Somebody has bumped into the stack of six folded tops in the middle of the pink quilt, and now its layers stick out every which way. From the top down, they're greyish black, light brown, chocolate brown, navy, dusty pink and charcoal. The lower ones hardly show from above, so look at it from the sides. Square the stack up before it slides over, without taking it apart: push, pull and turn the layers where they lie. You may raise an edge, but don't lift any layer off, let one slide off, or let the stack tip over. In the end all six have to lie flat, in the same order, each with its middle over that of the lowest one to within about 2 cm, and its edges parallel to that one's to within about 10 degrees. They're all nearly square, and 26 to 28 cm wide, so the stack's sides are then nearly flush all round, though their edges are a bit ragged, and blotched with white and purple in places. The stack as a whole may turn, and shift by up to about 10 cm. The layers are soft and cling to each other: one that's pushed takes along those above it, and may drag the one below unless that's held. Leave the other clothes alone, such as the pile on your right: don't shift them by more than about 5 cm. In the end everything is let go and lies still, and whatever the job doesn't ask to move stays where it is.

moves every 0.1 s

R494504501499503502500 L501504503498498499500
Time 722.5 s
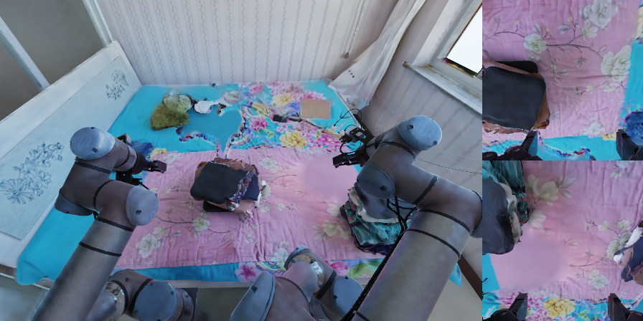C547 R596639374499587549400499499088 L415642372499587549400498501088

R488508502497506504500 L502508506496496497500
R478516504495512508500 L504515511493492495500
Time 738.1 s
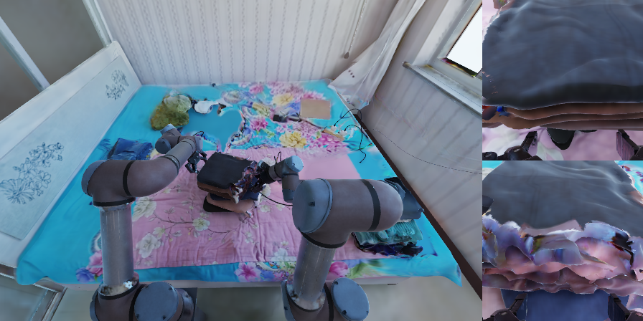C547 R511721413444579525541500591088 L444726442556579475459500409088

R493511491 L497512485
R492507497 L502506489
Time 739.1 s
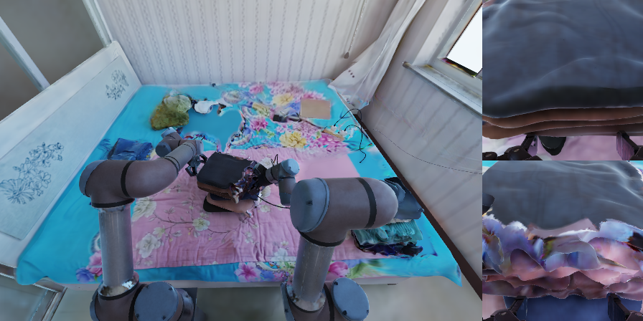C547 R508723412444579526542501591088 L445728438556579474458500409088

R498499500 L502499499
L502499499
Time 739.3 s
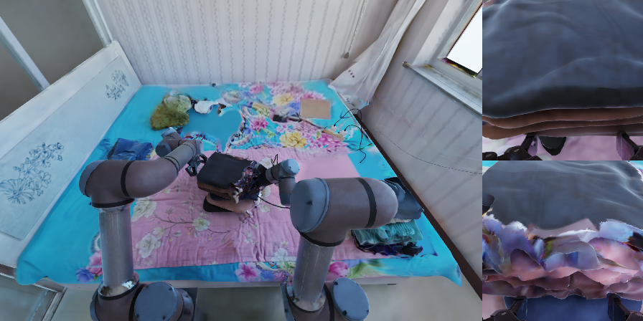C547 R508723412444579526542501591088 L445728438556579474458500409088

L502499499
L502499499
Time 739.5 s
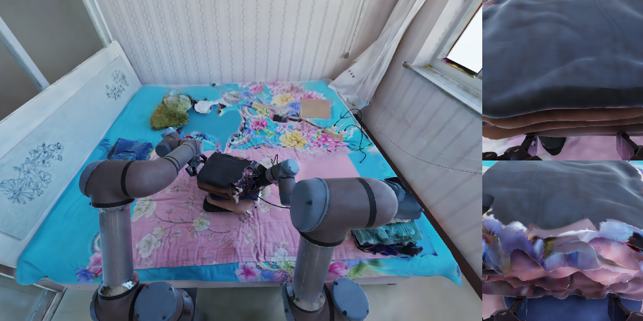C547 R508723412444579526542501591088 L445728438556579474458500409088

L502500499
L502500499
L502500499
L502500499
R499495500 L502495499
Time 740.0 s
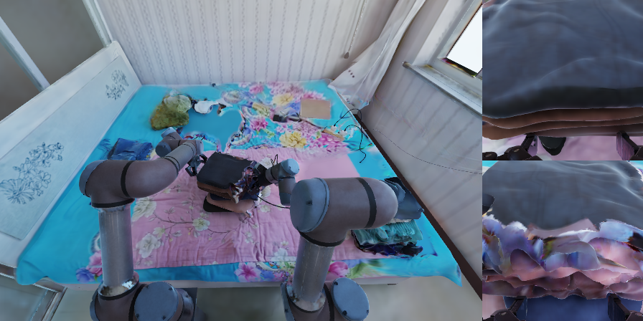C547 R508723412444579526542501591088 L445728438556579474458500409088

R499492500 L502490499
R500491500 L502487499
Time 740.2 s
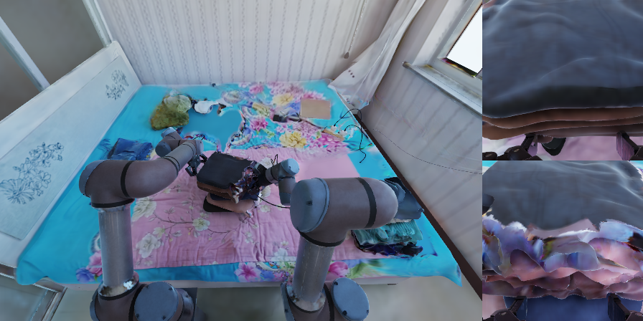C547 R508723412444579525542501591088 L445727438556579474458500409088

R500489501501499501500 L503486498500499499500
R502491502501497501500 L503489497500498499500
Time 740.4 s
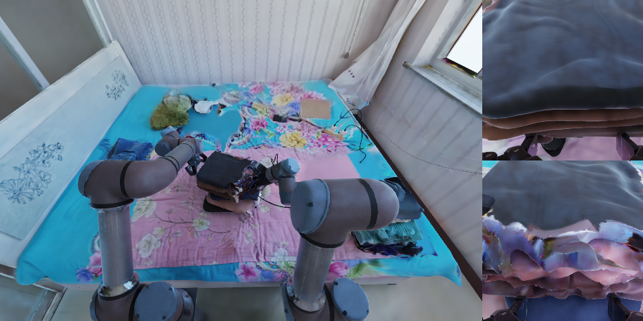C547 R508722412444579525542501591088 L445725438556579474458500409088

R504493503501496501500 L504492496500496499500
R510495507501492500500 L507495490499492499500
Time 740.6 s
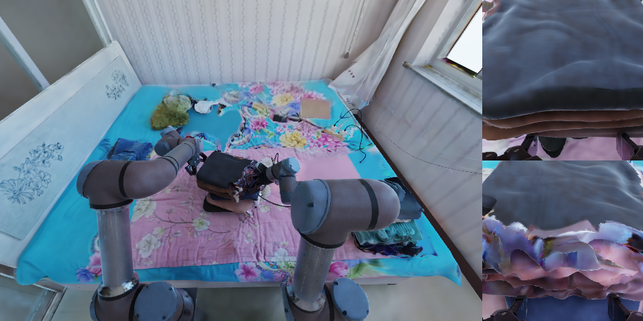C547 R508722413444579525541501591088 L445724437556579475459500409088

R516496510501489500500 L509497485499489500500
R521497514500484500500 L513498479500484500500
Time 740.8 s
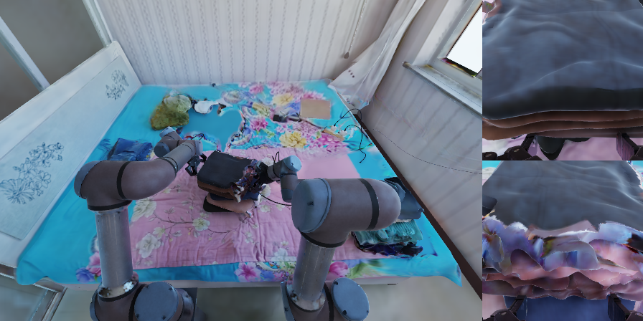C547 R510721414443579523537500593088 L446724436557579477463500407088

R526498518500481500500 L516499475500481500500
R528499520500479501500 L518499472500479499500
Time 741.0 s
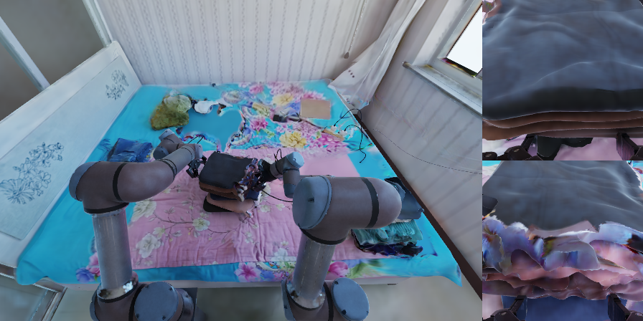C547 R513721416442579518530500595088 L448724433558579482471500404088

R528499521500478501500 L520499470500478499500
R526499521500478501500 L521498470500479499500
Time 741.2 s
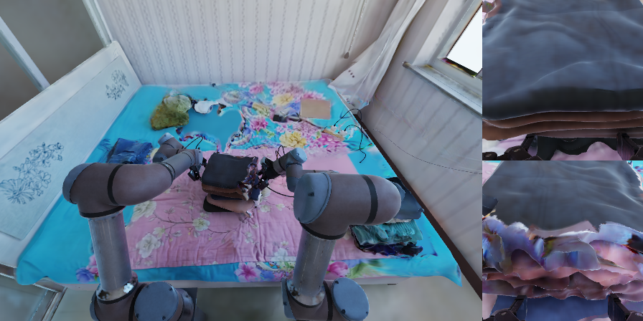C547 R516721419440579513521500598088 L450724430560579487479500402088

R524499520500479501500 L521498472500479499500
R519499516500483501500 L518498476500483499500
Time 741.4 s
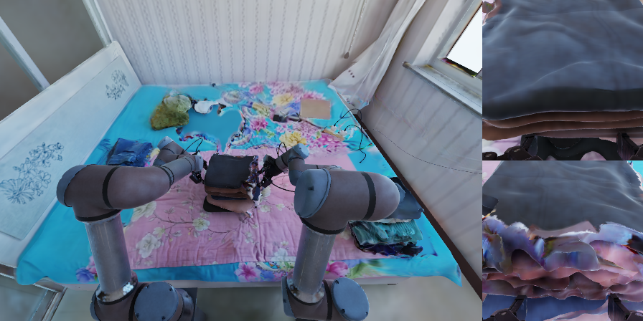C547 R519721421439579507512500599088 L452724426560579493488500401088

R515499513500486501500 L515499481500486499500
R510499508500491501500 L511499487500491499500
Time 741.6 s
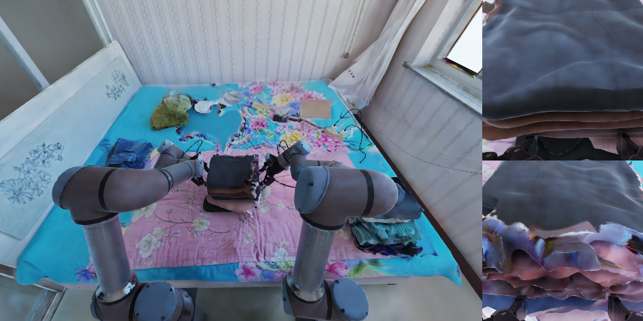C547 R521721423439579503506500600088 L454724424561579497495500400088

R506499505500494501500 L507499492500495499500
R503499502 L505499496
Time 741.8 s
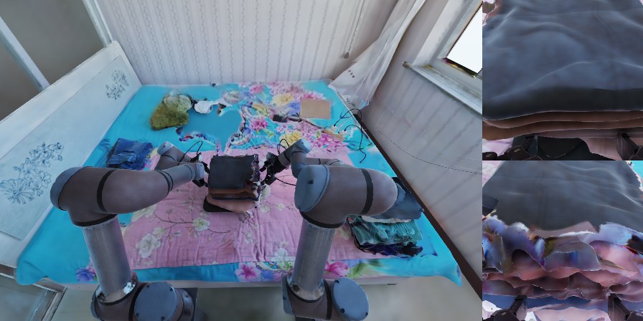C547 R522721424438579502504500600088 L455724423561579498497500400088

L503499498
L502499499
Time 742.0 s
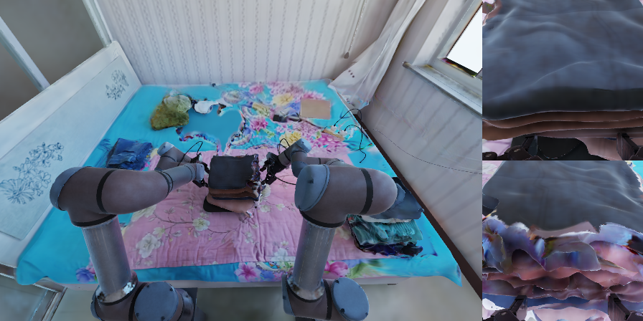C547 R523721424438579501502500600088 L455724422561579499498500400088

hold
hold
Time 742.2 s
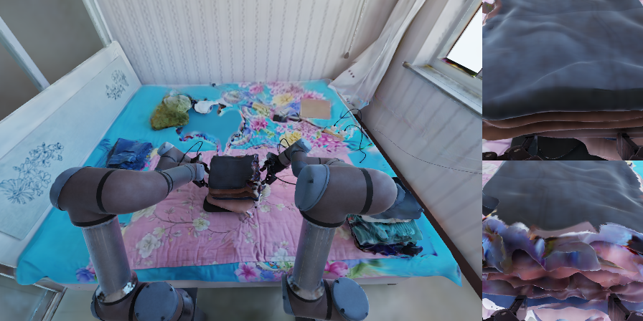C547 R523721424438579501502500600088 L455724422561579499498500400088

hold
R506503499 L495502500
R513506499 L488505501
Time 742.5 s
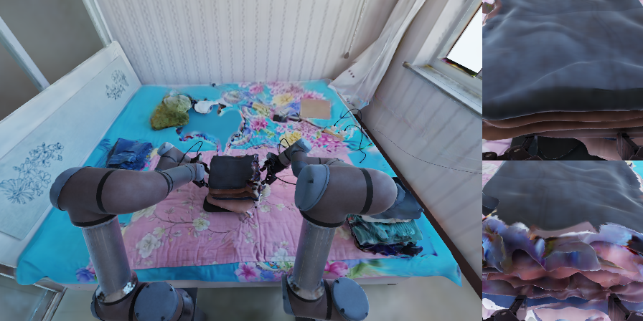C547 R523721424438578501502500600088 L455724422561579499498500400088

R513514501500501500500 L490511512
R513522503 L492518523
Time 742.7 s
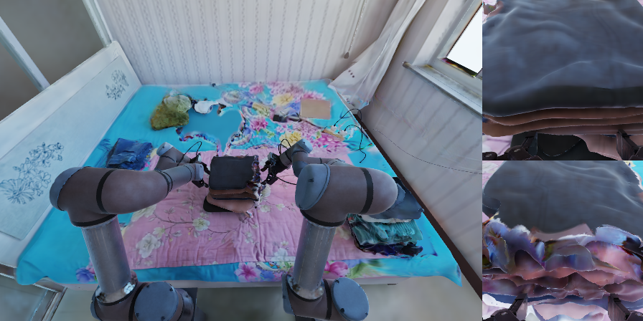C547 R524722424438578501502500600088 L454725423562579499498500400088

R510527505500502500500 L498521532499501500500
R508529507 L501523537
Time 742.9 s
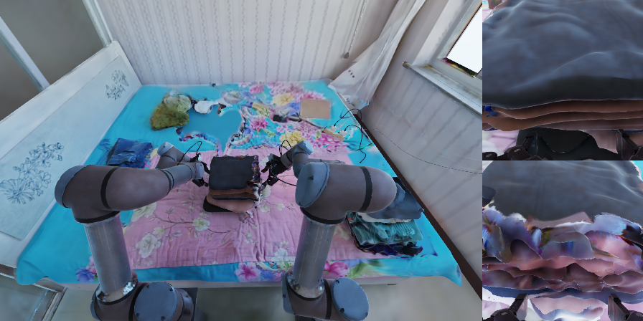C547 R525725425438578502503500600088 L454727426562579498497500400088

R506528507500502500500 L503522536499502500500
R505526506 L503521534
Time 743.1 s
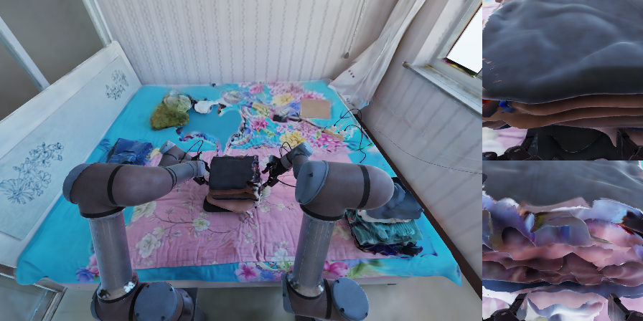C547 R526728426438578502503500600088 L454730431562579498497500400088

R502519504 L504516524
R498513502 L506511516
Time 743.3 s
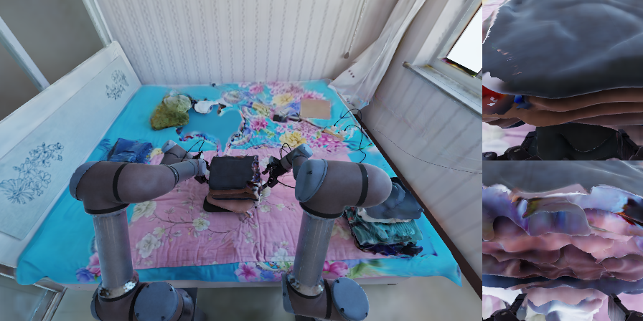C547 R526730426438578502504500600088 L455731434561579497496500400088

R494507501 L508507509
R491504501 L511504504
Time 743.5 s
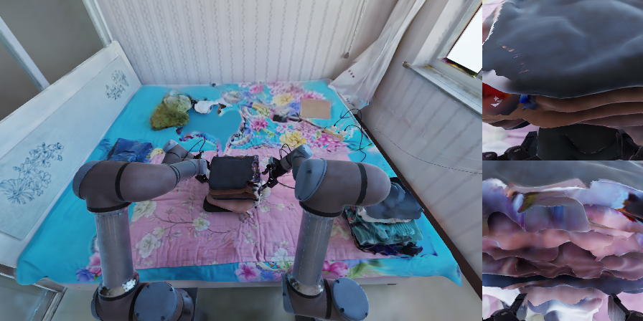C547 R526732427438578503504500600088 L456732435561579497496499400088

R490501500 L510501502
R492499500 L509499501
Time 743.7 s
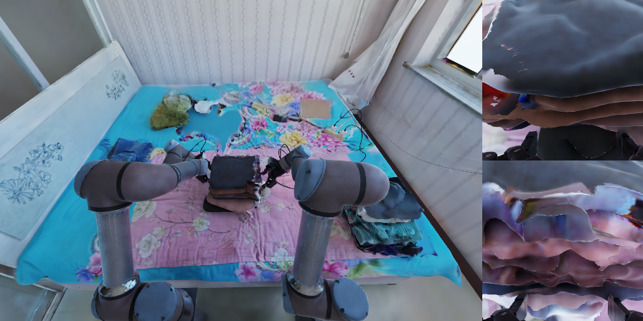C547 R525732427438578503504500600088 L457733436561579497496499400088

R494499500 L506499501
R496499500 L503499501
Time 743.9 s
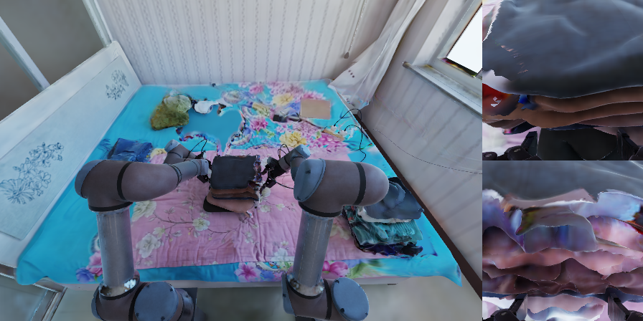C547 R524732427438579503505500600088 L458733436561579497496499400088

R497499500
R497499499
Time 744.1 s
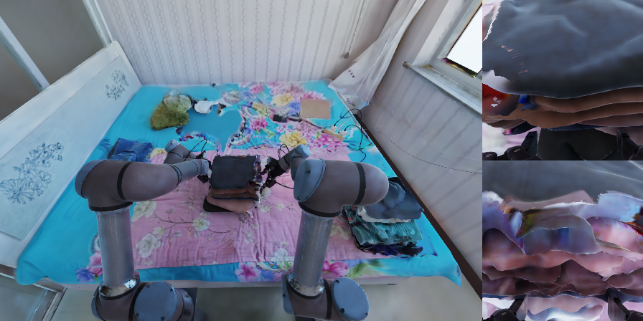C547 R524732427438579503505500600088 L458733436561579497496499400088

R498499499
R498500499
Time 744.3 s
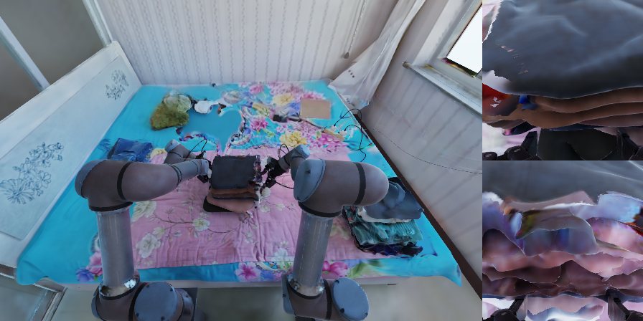C547 R524732427438579503505500600088 L458733436561579497496499400088

R498500499
R498500499
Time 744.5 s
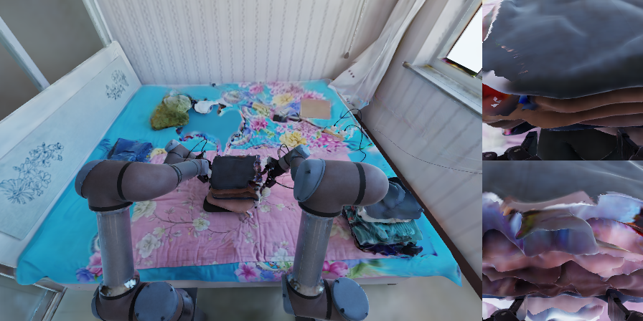C547 R524732427438579503505500600088 L458733436561579497496499400088

R498500499
R498500499
R498496499 L502497500
R497493499 L502494500
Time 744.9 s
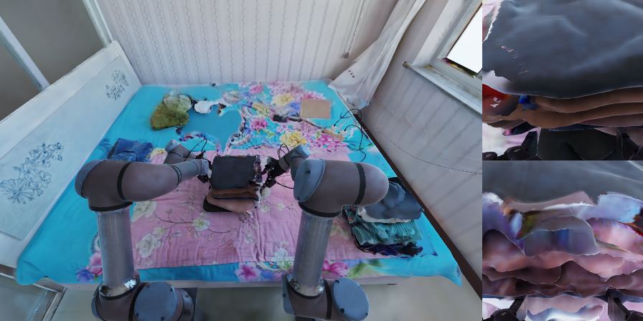C547 R524732427438579503505500600088 L458733436561579497496499400088

R497490498500501500500 L503492501
R497487497 L503491501501501500500
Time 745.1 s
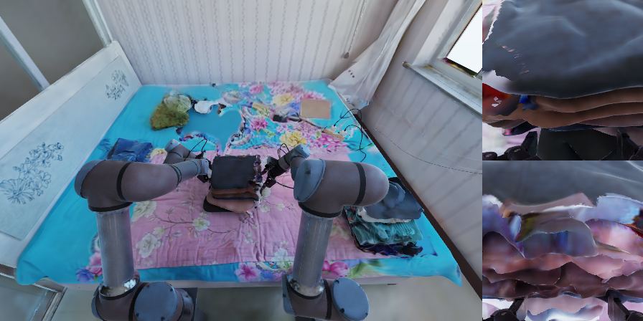C547 R524731427438579503505500600088 L458732436561579497496499400088

R497489494500502500500 L503492501501503500500
R498492491500503500500 L504494502501504499500
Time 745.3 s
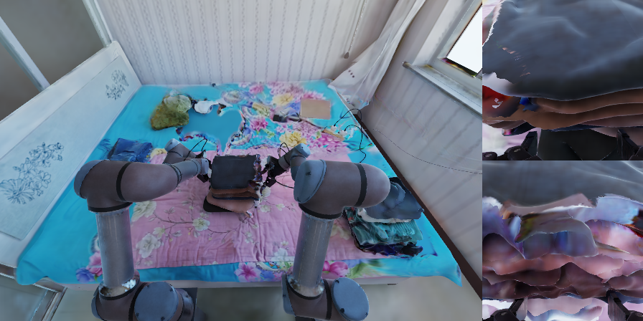C547 R524730427438579503506500600088 L458731436561579497495499400088

R498494483500508500500 L506495502500508499500
R498496475500511500500 L508497503500512499500
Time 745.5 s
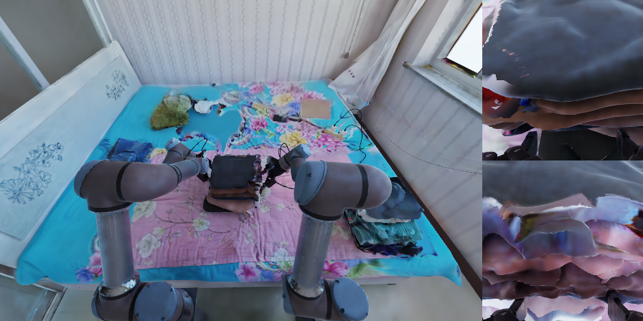C547 R524729425439579505508500600088 L458730436561579495493500400088

R497497465500516500500 L511498503500517499500
R497498458500520500500 L514499503500520499500
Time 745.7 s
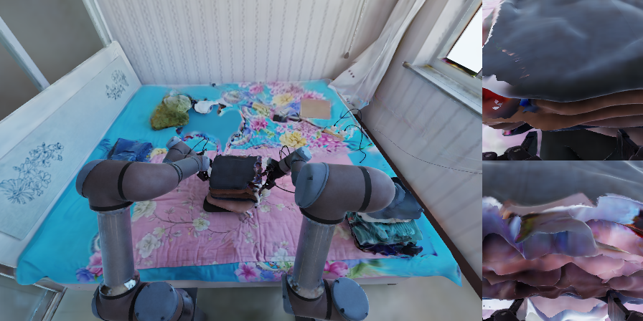C547 R524729422439579509514500599088 L459730436561579492486500401088

R496498453500522501500 L516499503500523499500
R495498451500523501500 L518500502500524499500
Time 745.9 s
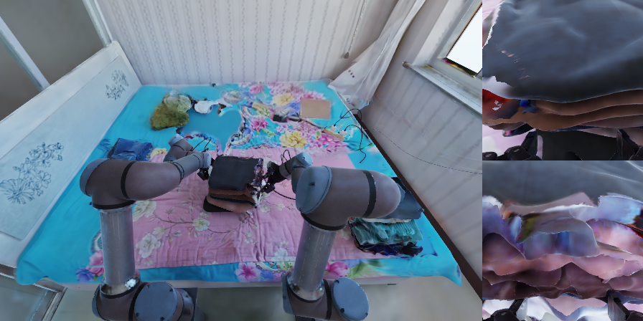C547 R524729416440579514523500597088 L460730437560579486478500403088

R494498452500523501500 L519500501500523500500
R493498455500522501500 L519500500499522500500
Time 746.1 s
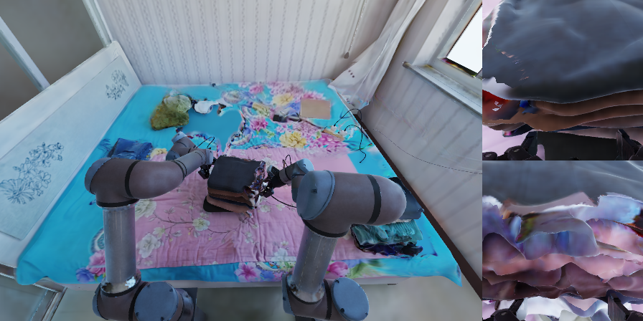C547 R523729411442579520533501594088 L462730437558579481468500405088

R493498463500518500500 L516500500499518500500
R493498470500514500500 L514501499499515499500
